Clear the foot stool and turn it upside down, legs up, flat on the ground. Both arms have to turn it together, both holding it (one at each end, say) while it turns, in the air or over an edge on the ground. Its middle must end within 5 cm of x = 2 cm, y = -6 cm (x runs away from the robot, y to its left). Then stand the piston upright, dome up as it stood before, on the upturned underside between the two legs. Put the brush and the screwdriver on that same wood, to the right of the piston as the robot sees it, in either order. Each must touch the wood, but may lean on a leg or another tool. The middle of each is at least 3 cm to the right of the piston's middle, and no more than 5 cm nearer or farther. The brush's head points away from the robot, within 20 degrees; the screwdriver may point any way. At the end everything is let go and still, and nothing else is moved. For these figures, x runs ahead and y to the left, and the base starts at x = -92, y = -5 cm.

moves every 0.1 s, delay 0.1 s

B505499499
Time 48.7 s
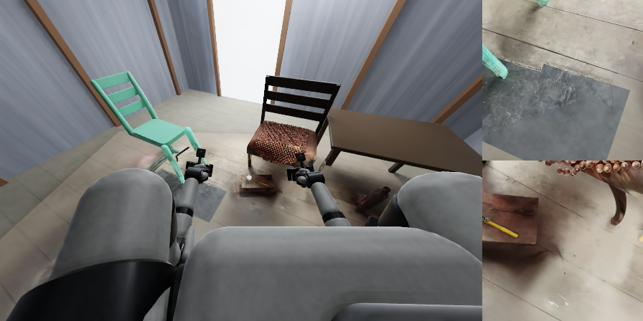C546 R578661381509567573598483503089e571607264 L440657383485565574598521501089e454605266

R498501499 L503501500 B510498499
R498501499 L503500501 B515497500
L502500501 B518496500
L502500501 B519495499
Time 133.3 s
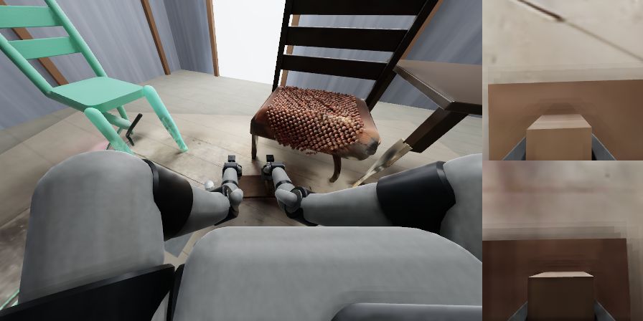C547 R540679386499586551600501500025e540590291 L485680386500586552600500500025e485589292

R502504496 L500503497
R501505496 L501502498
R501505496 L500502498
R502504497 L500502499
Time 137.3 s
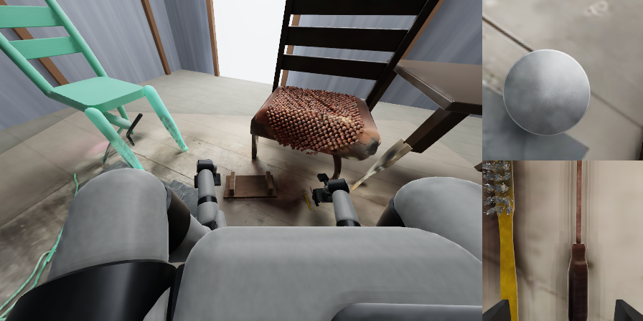C547 R605680348501594535600499501050e572608259 L454672365495594534599501513088e476604274

R503502499 L496496502
R502503498 L496497502
R501503498500499502500 L497497501
R500502500 L498496503
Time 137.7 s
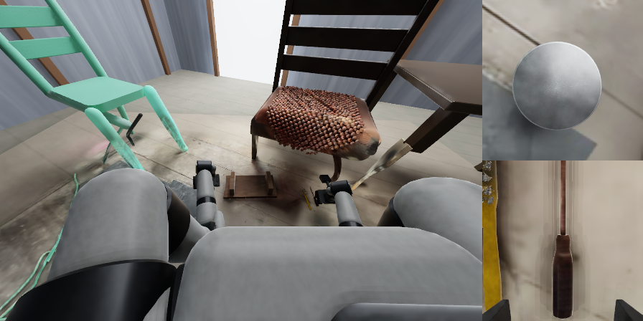C547 R607681346501594535600499501050e573608258 L452672364494594533599501514088e475605274

R499501502 L499496503
R496500504 L501496503
R495499504 L501496503
R495499504 L501496504
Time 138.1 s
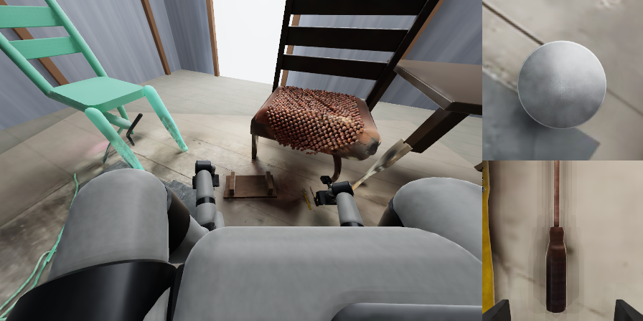C547 R608682345501594534600499501050e574608258 L452672364494594533599501514088e475605274

R495499504 L501497504
R496499504 L500497503
R497499503 L500497503
R498500502 L500498502
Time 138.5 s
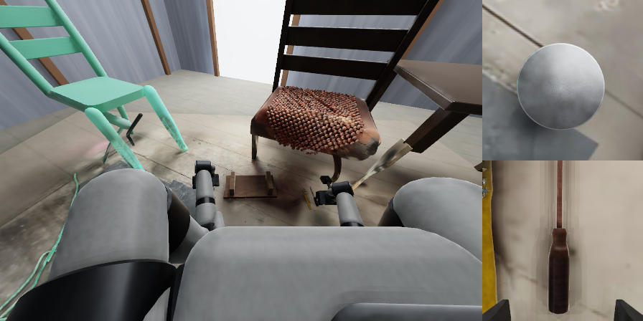C547 R608682346500594534600500501050e574608258 L452672364495594534599501514088e475605274

R499500501
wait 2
R499508501
R498514501
R497517500499502500500
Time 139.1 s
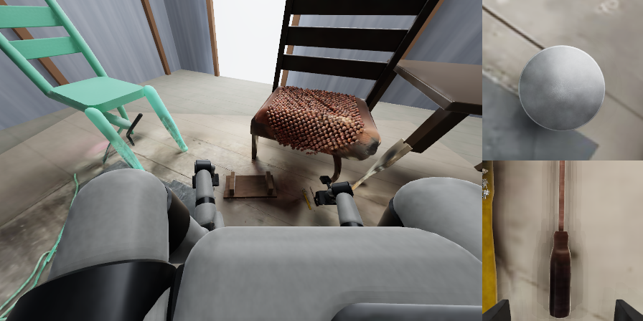C547 R607684346499594534600500502050e573608258 L452671365495594535599501514088e474605274

R499508502
R501503506
R503504505
R502506504
